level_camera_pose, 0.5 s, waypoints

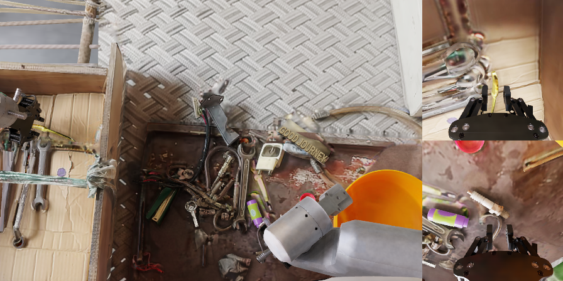R 121 956 92, 0 100 0, 59 0 -81, 20. L -355 927 331, 5 98 17, 28 -18 94, 23. Camera 988, 0 95 31, 100 0 0
R530739273500600500559500419020 L411732333505598517528482594023

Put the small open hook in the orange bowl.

R531744273500600500559500419019 L411732333505598517528482594024
